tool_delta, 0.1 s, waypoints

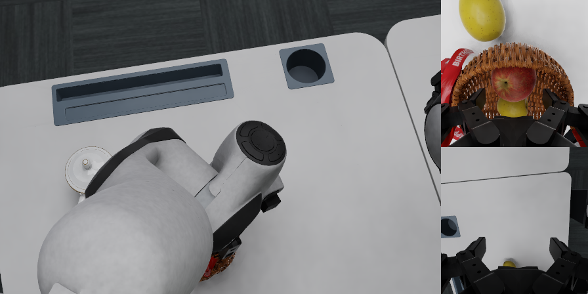R 309 709 306, -2 100 3, 10 3 -99, 85. L -31 949 240, -25 96 -9, 46 4 -89, 77. Camera 1033, 0 92 38, 100 0 0

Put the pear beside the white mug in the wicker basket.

L502500454501500500501
